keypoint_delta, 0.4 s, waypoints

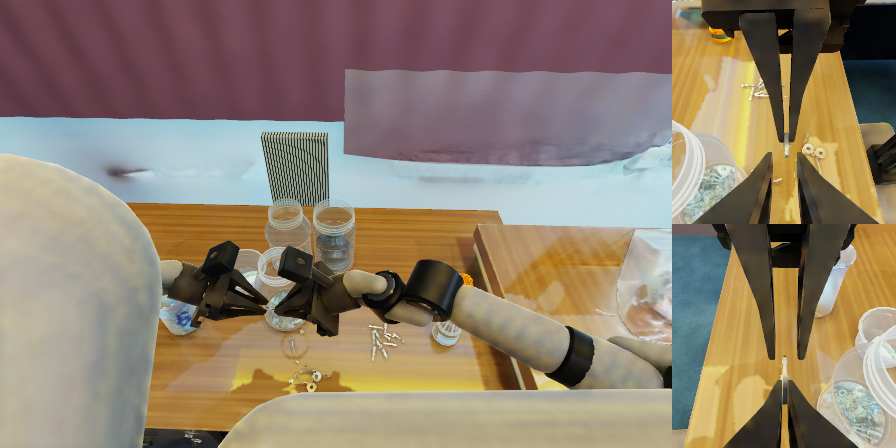R -90 487 281, -86 51 4, 5 1 100, 3. L -126 479 284, 86 51 -4, -5 1 -100, 15. Base. Camera 672, 0 71 70, 100 0 0

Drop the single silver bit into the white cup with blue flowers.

R501500501499500504499500495 L508502498500500505500500495 B500500499
